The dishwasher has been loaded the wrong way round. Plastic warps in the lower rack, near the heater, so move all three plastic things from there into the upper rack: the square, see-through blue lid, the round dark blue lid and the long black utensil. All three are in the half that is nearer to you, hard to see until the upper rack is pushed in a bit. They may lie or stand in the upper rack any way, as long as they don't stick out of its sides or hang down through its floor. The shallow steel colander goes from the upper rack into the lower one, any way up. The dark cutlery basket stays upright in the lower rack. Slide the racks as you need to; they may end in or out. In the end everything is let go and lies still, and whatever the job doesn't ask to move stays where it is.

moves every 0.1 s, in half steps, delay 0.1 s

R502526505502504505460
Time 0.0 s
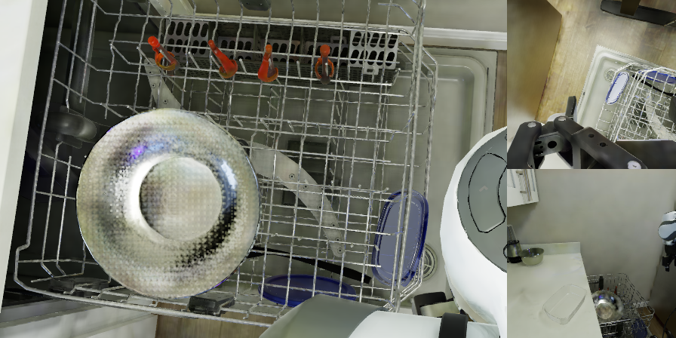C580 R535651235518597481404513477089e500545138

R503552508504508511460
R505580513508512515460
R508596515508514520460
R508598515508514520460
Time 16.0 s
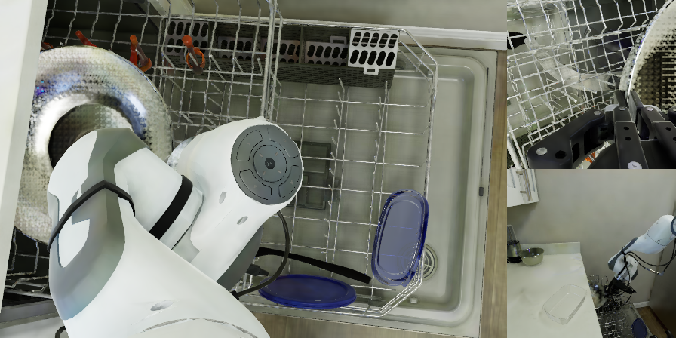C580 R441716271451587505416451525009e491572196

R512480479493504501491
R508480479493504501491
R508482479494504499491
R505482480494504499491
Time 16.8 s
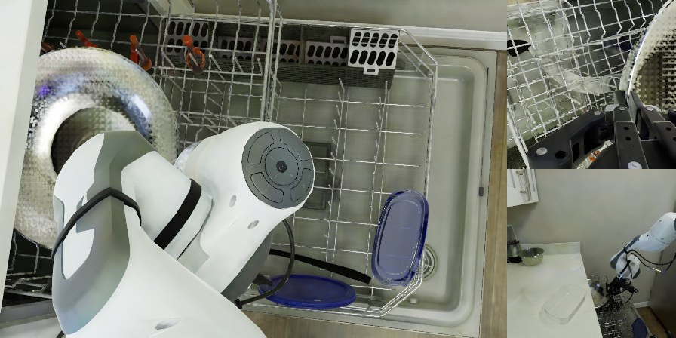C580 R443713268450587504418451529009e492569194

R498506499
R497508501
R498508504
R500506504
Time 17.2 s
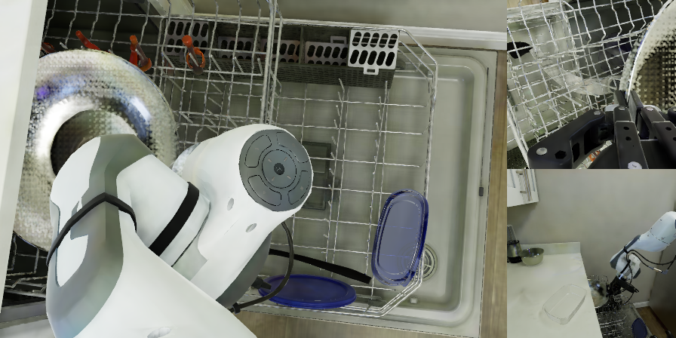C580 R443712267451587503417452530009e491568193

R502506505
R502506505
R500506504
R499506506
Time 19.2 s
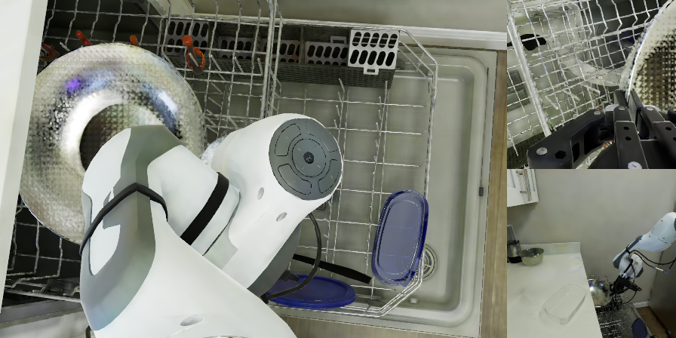C580 R453714270454589503416455531009e494569194

R568502475490504497491
R568498475490508502491
R571492472491510505491
R583490471492510507491
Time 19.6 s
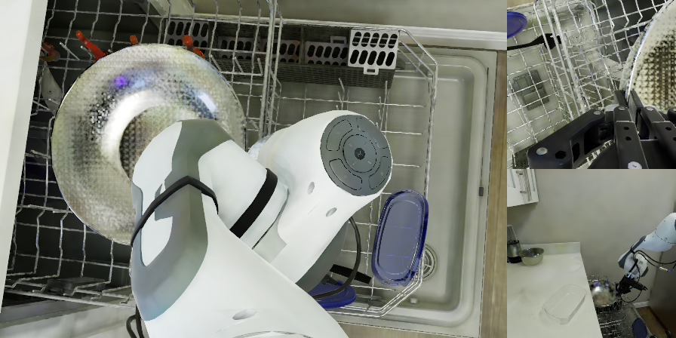C580 R465717269456590502417458537009e497569194

R568488473495508506491
R571484472496508509491
R571480472499510511491
R578478471500512513491
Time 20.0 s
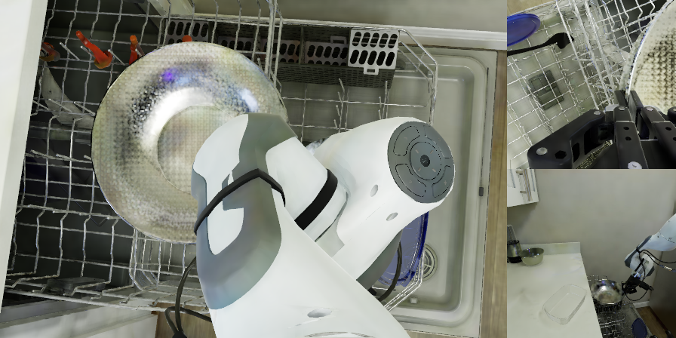C580 R478718268455589502420459544009e502569194

R560476471502510514491
R564476473502510514491
R566478474504512515491
R573480473506514516491
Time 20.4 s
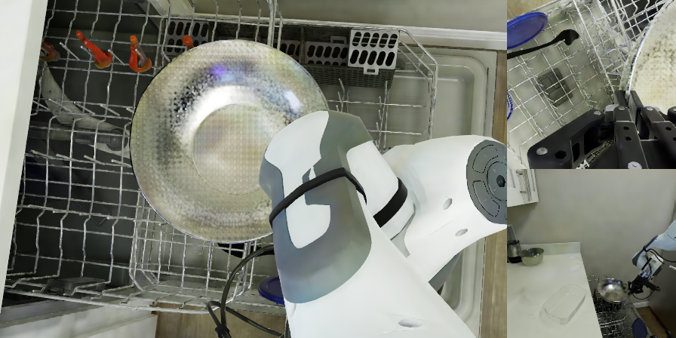C580 R490718266452588505426456550009e508568193

R556480476505512513491
R559488475505512513491
R560496478505512513491
R566504478505514513491
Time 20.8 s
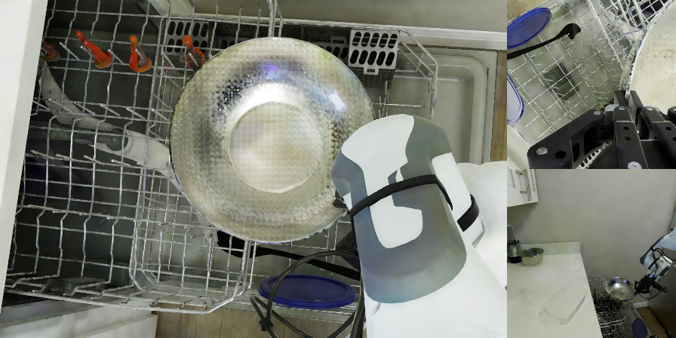C580 R502718264449586510432453556009e513569192

R553504481506510512491
R553520483505510509491
R553532488505510507491
R557544492504510506491
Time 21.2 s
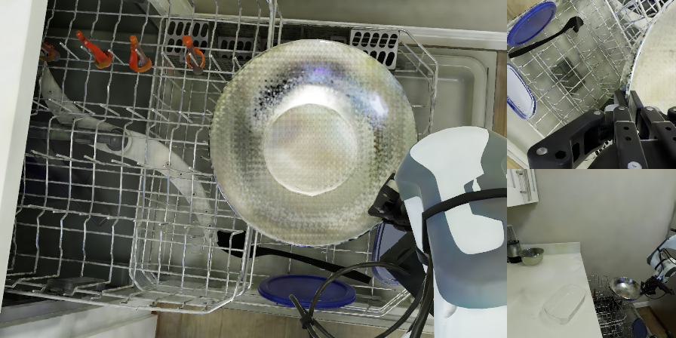C580 R512720261448584514437452561009e518570191

R546538498504508506491
R546550502504506502491
R544560506504506500491
R548570507504506497491
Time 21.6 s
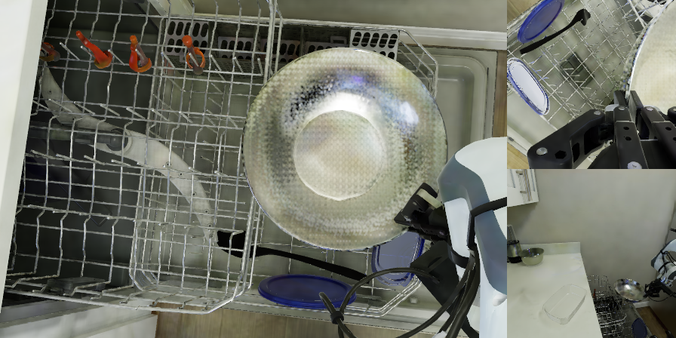C580 R521727259449584515441452565009e522574194

R537560507505506498491
R534570508504504497491
R531576508503504495491
R533588509503504495491
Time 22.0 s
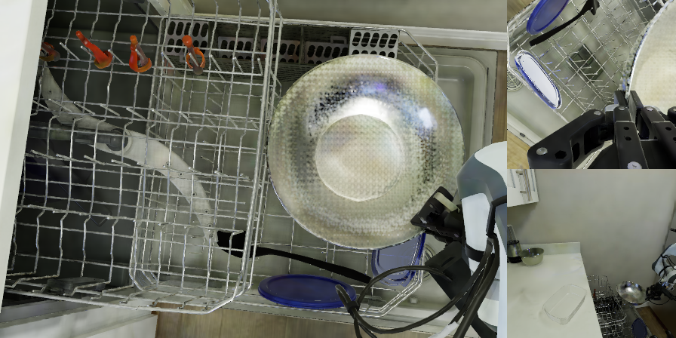C580 R527736259451586516442454568009e526581198

R524572509503502495491
R517578510503502495491
R514584513503500495491
R510594516503500493491
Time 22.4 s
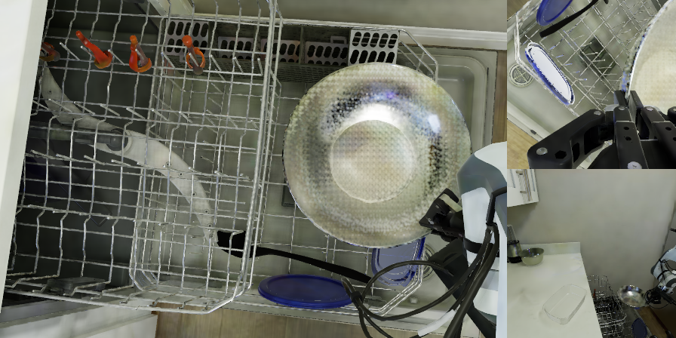C580 R531747259454588516442457570009e528589202

R504578515503500495491
R491582518503498495491
R482586520503498495491
R475592524503496495491
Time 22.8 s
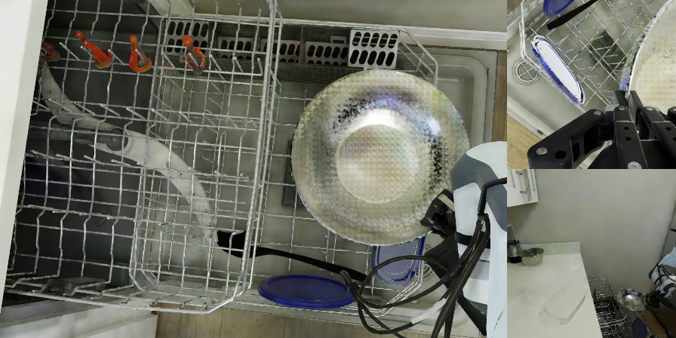C580 R532759260457589515442460571009e529599206

R477576520504496495491
R470578521504496495491
R465578523504496497491
R457584526505496498491
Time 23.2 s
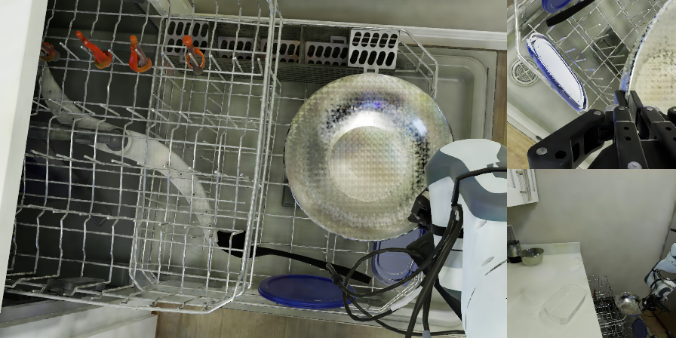C580 R528770262459590514440462570009e528609210

R464570520
R458572522
R454572522504496500491
R446576525504494500491
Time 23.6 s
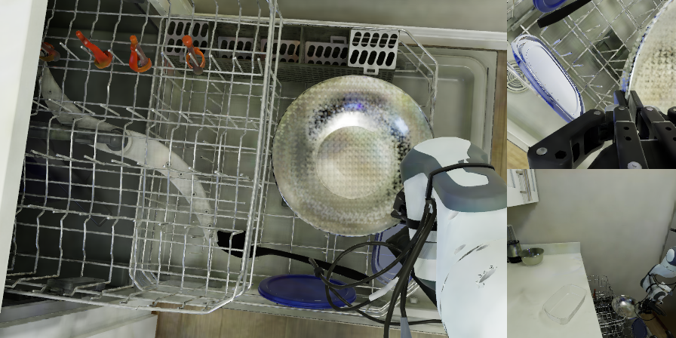C580 R522780264458590514440461570009e527618212

R454564522504494500491
R449566522504496500491
R447570523504496502491
R439574526
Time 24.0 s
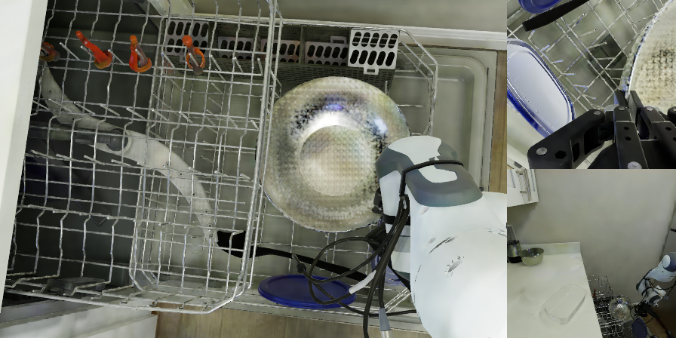C580 R515788267457589513438460568009e524627214

R453560519
R450562520502498501491
R453560519
R454558522502498501491
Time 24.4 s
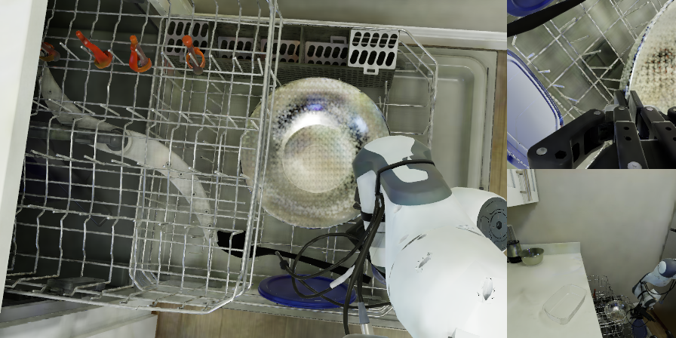C580 R507796269456589513438459567009e520636214

R464546516
R467544513502498501491
R472540511
R475536510501498503491
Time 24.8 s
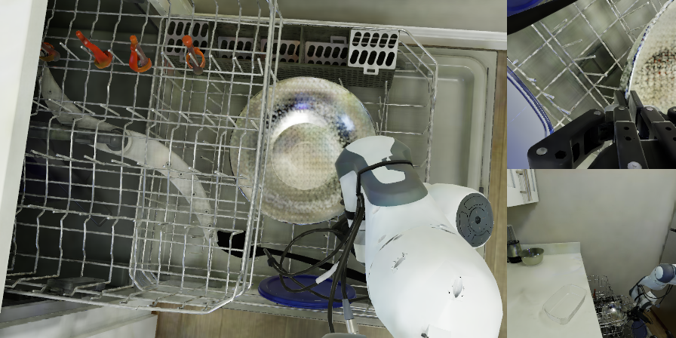C580 R502802271455588513437458566009e517643214

R476534508
R477528507
R478526505
R480524504
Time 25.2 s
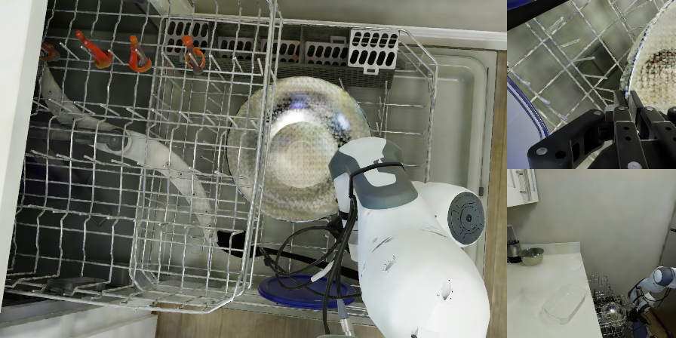C580 R500806272455588514437458566009e515648213

R481524502
R481524502501496503491
R484520501
R485514499
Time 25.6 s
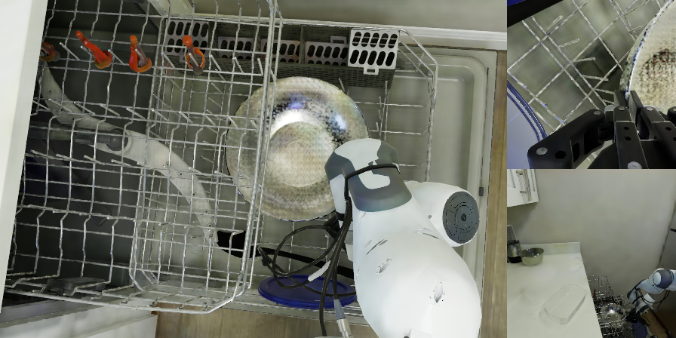C580 R499809273456588514437458566009e514651213

R485510499498496504527
R485506499498496504527e485508499
R486504498498496504526
R490508493497498501515
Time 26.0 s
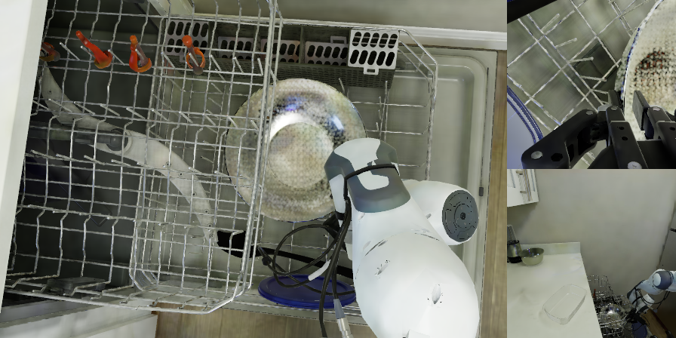C580 R498809274454588514437457565024e514652212

R494510490498498499506
R497510492
R500506496
R501504498
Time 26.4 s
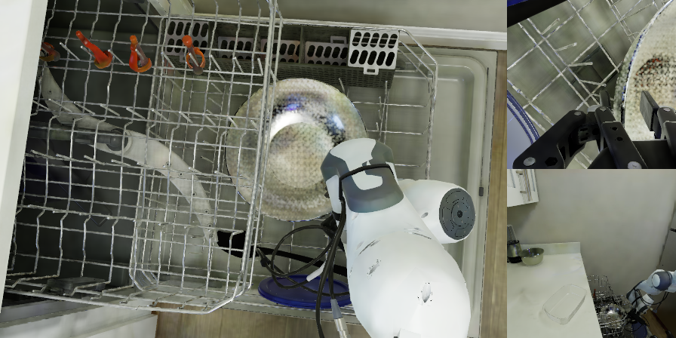C580 R497810273454588513436457564035e512652213

hold
hold
hold
hold
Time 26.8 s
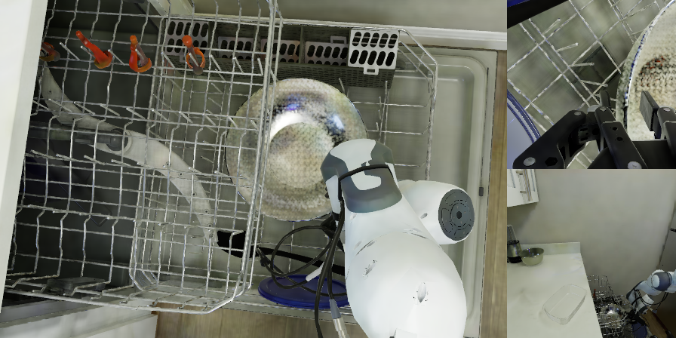C580 R497811273454588513437458565035e512653213

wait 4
R511476492499504502500
R521452484499506502500
R533416463495518502500
R542382445490528502500
R541362429486538502500
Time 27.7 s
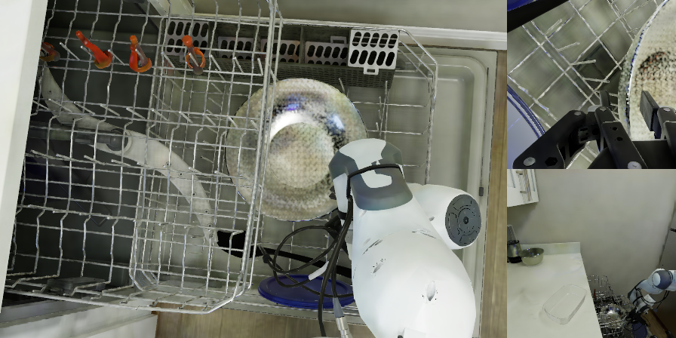C580 R500808272455588515441458569035e514648213

R535356417480542504500
R526368413474544503500
R520382412471544501500
R513406418465544499500
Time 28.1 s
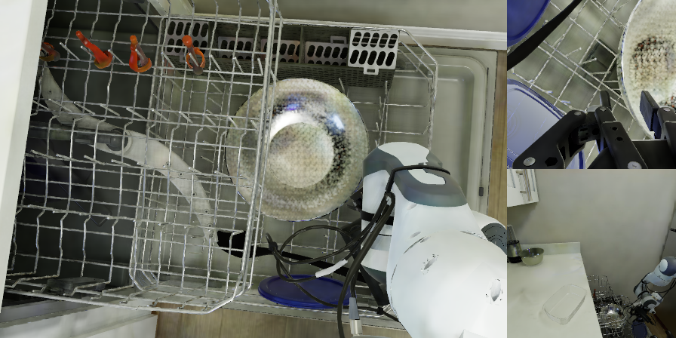C580 R507793265456588518459462583035e522632214

R509424427462546500500
R507446435459544498500
R511462441458544495500
R507480448456542494500
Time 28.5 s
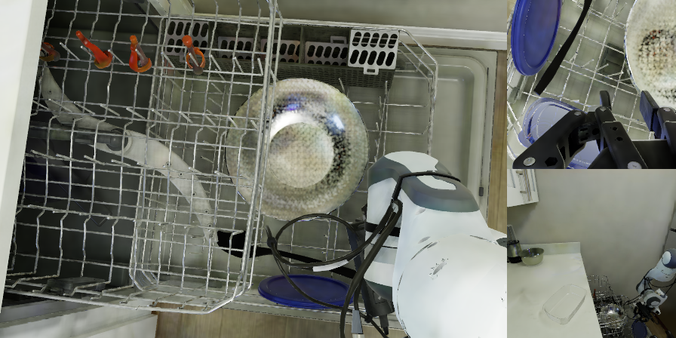C580 R509785257459590514480476595035e521621214

R501492452455540496500
R497508456455538496500
R496522458455538496500
R492544461454538494500
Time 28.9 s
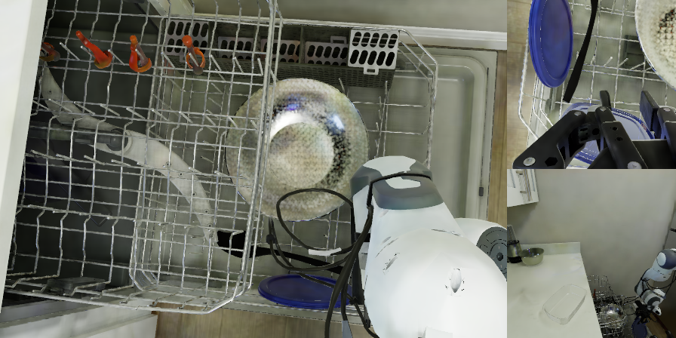C580 R510786252462592504500496600035e514620216

R489568463455538492500
R485590466459536489500
R483598470463530489500
R487588476472522489500
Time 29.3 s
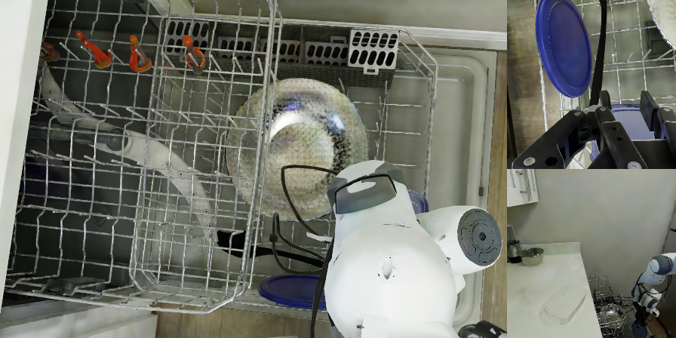C580 R508793248463593493519515597035e506626218

R491576482478518491500
R493564488484514492500
R495552491486512493500
R497544492489510495500
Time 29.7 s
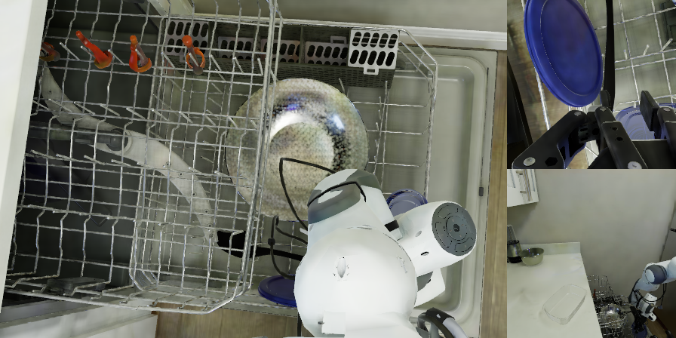C580 R505804245466593487528524593035e500637217

R499532493491506496500
R499526493491504496500
R499524493492504498500
R497522492492504498500e504522495
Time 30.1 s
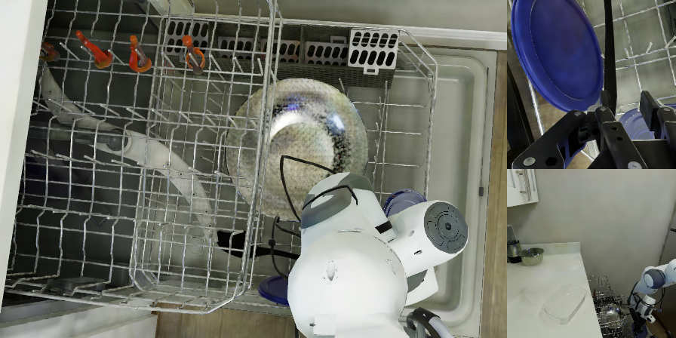C580 R504809245467593485531525591035e499642217

R498522490493502497500
R496522489493502497500
R495518491495502497500
R496514494495502497500
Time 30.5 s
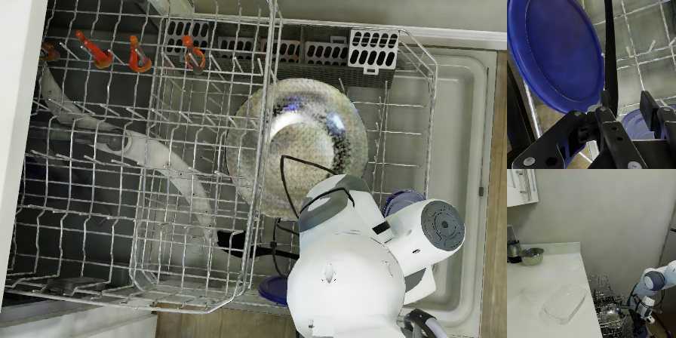C580 R504812244467593484532527591035e499645216

R496508494
R497506496
R498504495
R498502495
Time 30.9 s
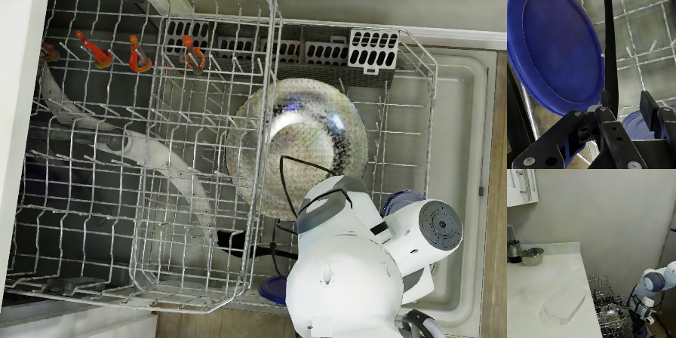C580 R504813244468593484532527591035e498646216

R498502495
R497502496
hold
hold
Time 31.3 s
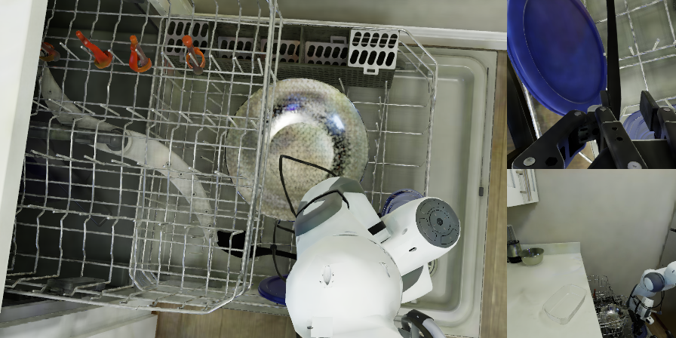C580 R504813243468593482533528590035e498647216

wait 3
R497514496
R492530494
R487546489
R486556489499502497500
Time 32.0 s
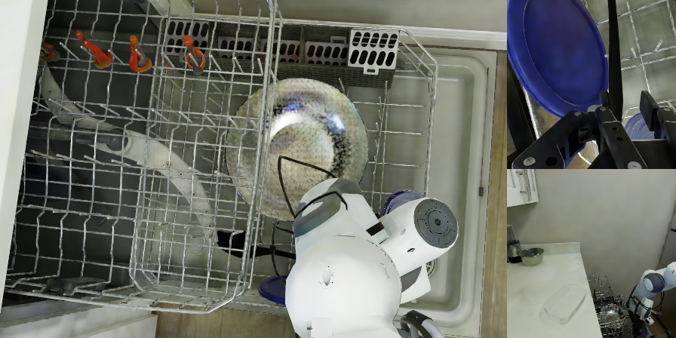C580 R503815243468593482533529590035e498648215

R486562489
R486564493
R488556497
R491550500
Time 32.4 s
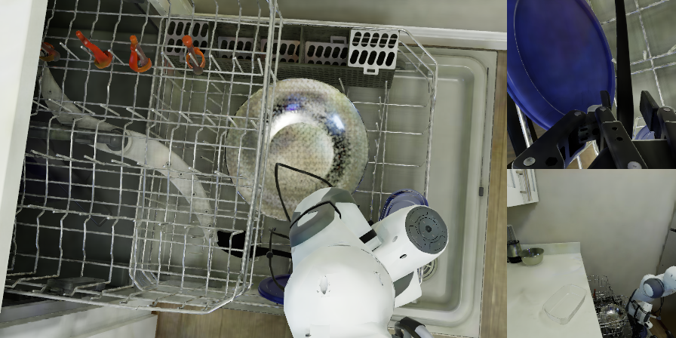C580 R500822240467593481534530589035e498655213

R496534505
R499520506
R503510508
R503506508
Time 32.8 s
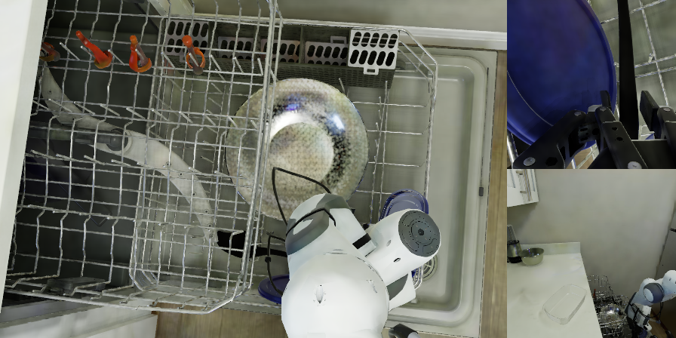C580 R499827239468593481534530589035e497660211

R504504506502498496465
R503502504502498496465
R502502501502498496468e506500501
R502502501501500498479e506500501
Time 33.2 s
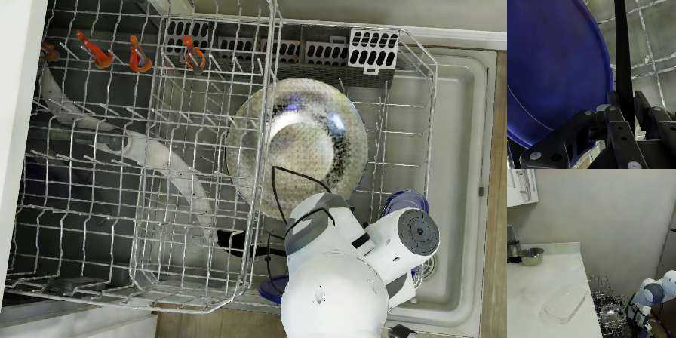C580 R499827240468593481534529589020e497661211

R503502504501500498482
R503500504503502499482
R503500504503502499482
R503500504
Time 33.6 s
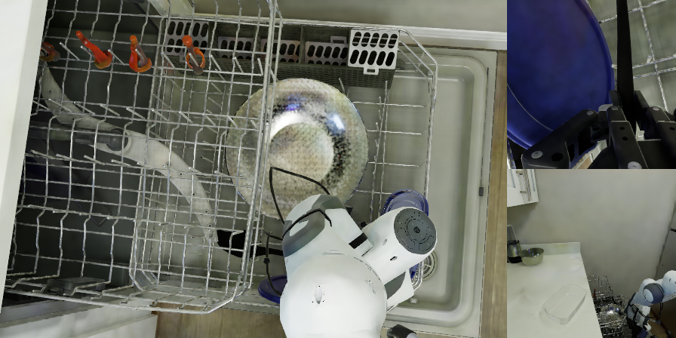C580 R499827240469593481533529590018e497661211

R503500504
R503500504
R505500504
R503492504
R500486504
R497476505
R495468506
R492460507
R490452506
R488446507
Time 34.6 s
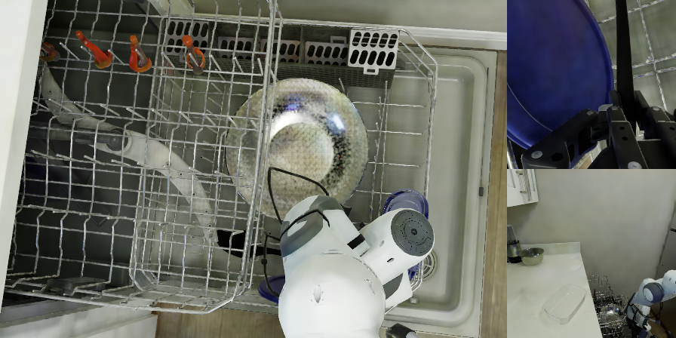C580 R498826240470594482534528590018e497659211

R488442506
R489434504
R490430502
R502412496502502505490e526404528
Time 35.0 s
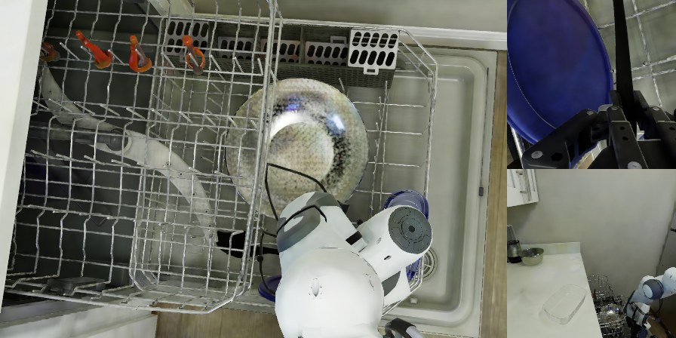C580 R497822241470594482535528589019e496655213

R515394492504506506490e539386530
R539380483505510509490
R558368477506514512490
R569370476507516512490
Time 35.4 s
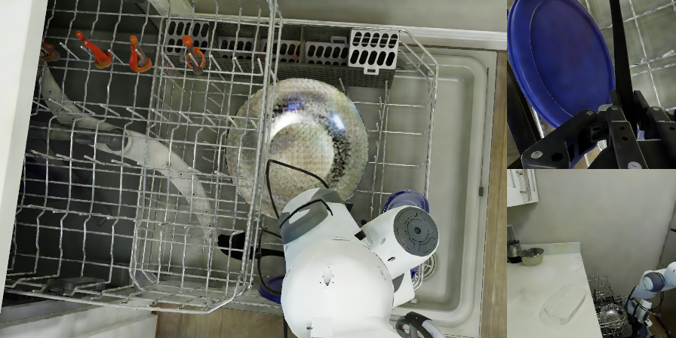C580 R500814241470594483537528589019e499646216

R574376471508516511490
R543404472506512510490
R512430475505506509490
R490454480504500506490
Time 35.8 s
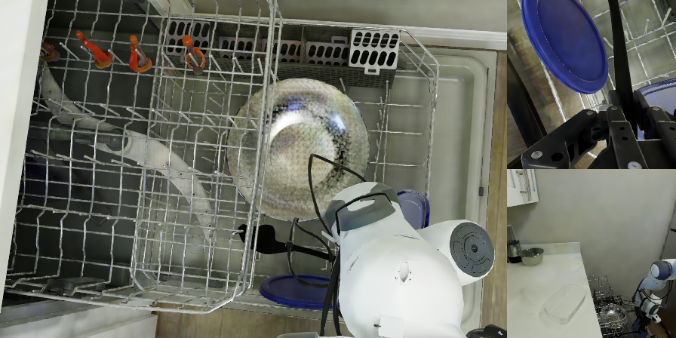C580 R512801240466593489544526586019e510633217

R480468482502498505490
R483474485
R488476488
R495476491
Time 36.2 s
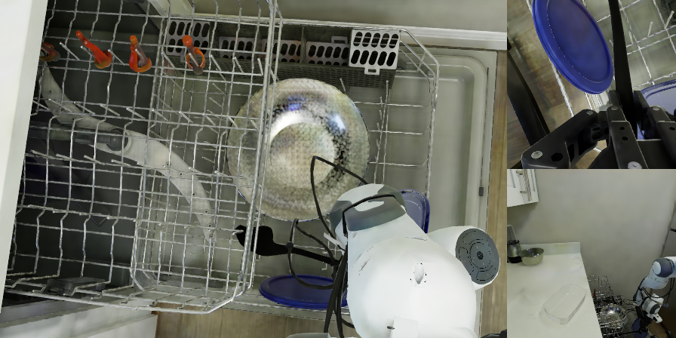C580 R510799238464593489544527586019e511630217

R498480495
R499488497
R501496498
R500502500
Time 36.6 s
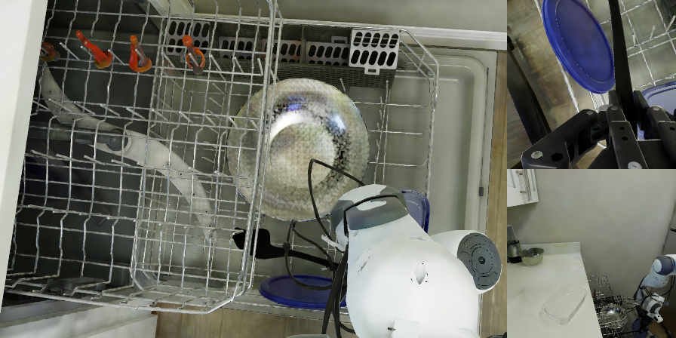C580 R510796238464593490543526586019e511627217

R500506500
R500506500
R501506503
R501506503
R501506503
R501506503
R501506503
R501506503
R499506502
R499506502
R499506502
R499504502
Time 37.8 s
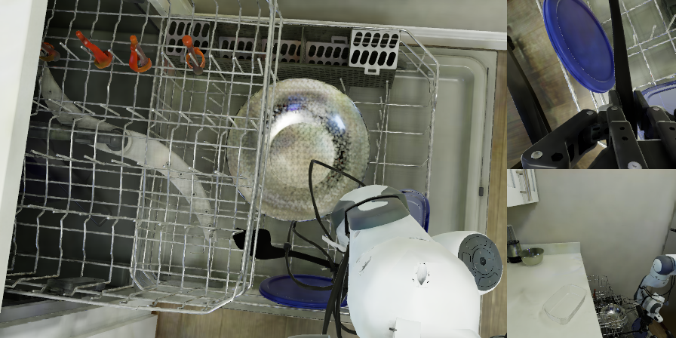C580 R510796237464593490543526586019e512627217

hold
hold
hold
hold
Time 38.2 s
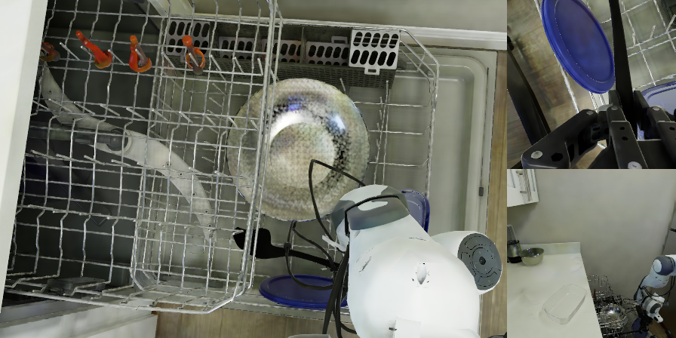C580 R510797238464593490543526586019e512627217

hold
R522474495502500501490
R546450493504500502490
R577416493506502505490
R597382491509502509490
R605356493511502514490
R573380491508502511490
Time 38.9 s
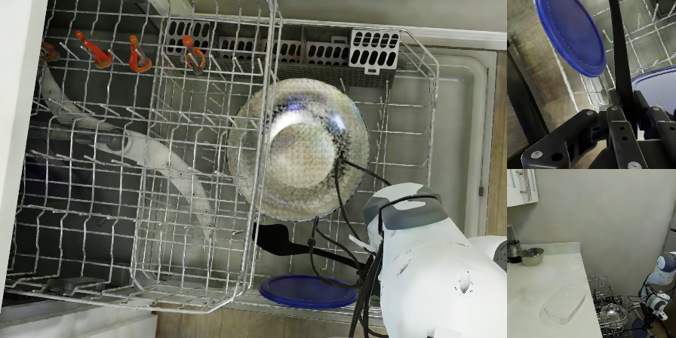C580 R521790239462592494544524587019e518622215

R565374489507500512490
R556370489509498513490
R562358492510498516490
R562342501513498519490
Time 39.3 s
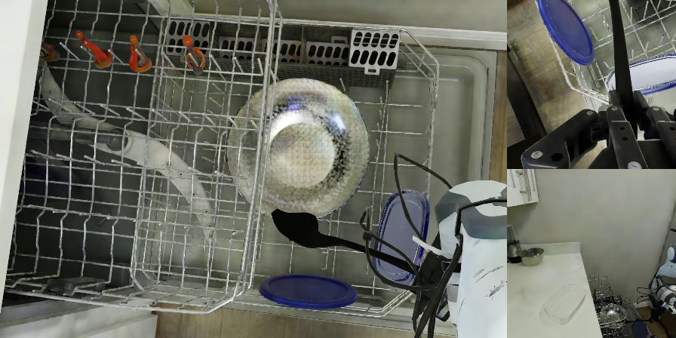C580 R533775240456590501545521587019e527609210

R559330506516498523490
R539322516516496526490
R519320520516494526490
R482328529516492523490
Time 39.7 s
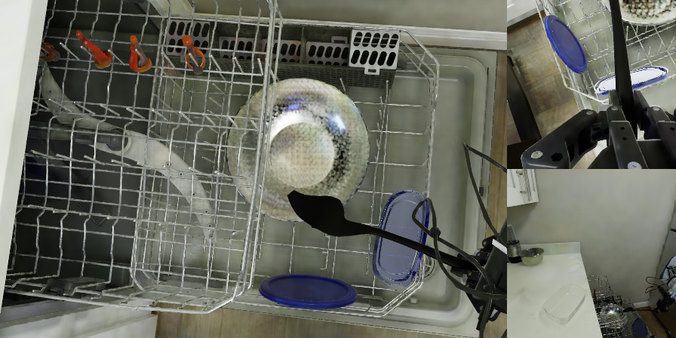C580 R543753245446583509543518589019e533595203

R453336533515488519490
R413358534510484511490
R384376533506482505490
R376406522503484499490
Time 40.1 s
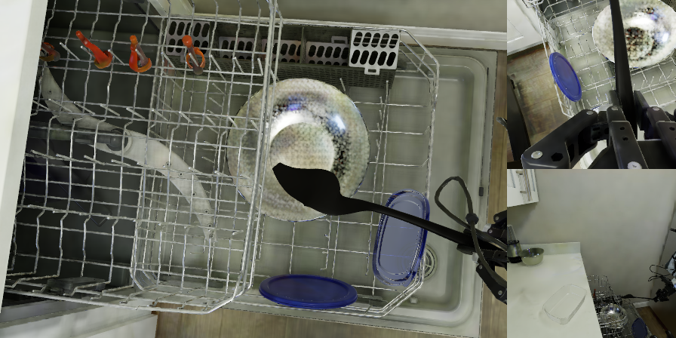C580 R539732253437576514537513592019e532583197

R379430515498486495490
R391446510495490493490
R424464501495494493490
R428470503494496490490
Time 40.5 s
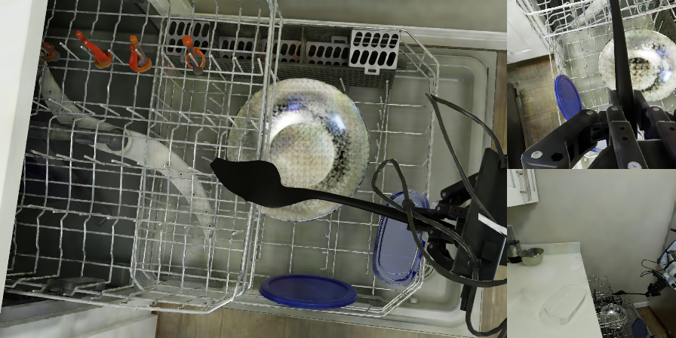C580 R522722259435575511528511595019e524576195

R427474505494498488490
R417474511494498488490
R428476507494498488490
R424478510494498488490
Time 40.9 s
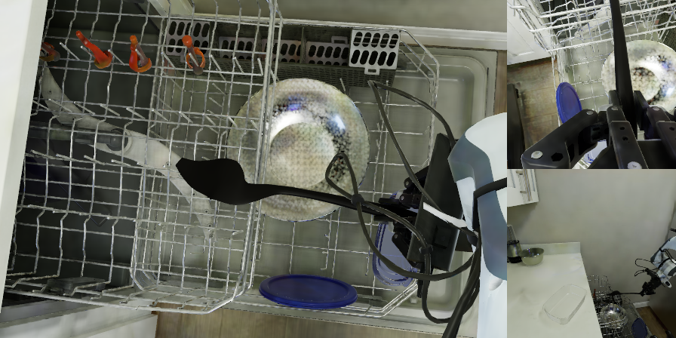C580 R512719262437577508524510596019e518573195

R421482513494500488490
R414482516495500487490
R430486511496500489490
R427488514496500489490
